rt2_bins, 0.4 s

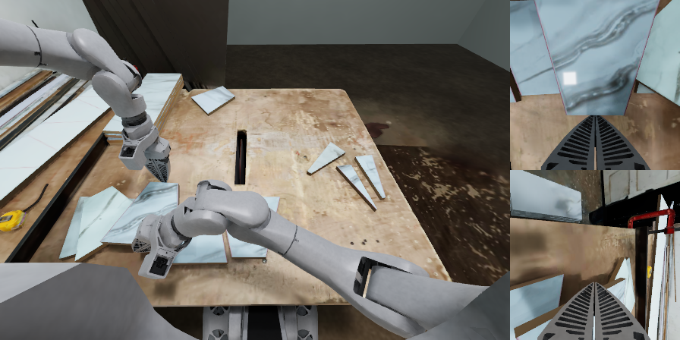R 101 341 78, 6 71 -70, 5 70 71, 0. L 331 333 85, -2 1 -100, 6 100 1, 0. Base. Head 0 48. Camera -107 24 635, 66 0 -75, 0 -100 0

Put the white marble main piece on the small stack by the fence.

0 133 173 127 127 127 127 255 133 173 128 128 128 127 255 128 128 128 128 128
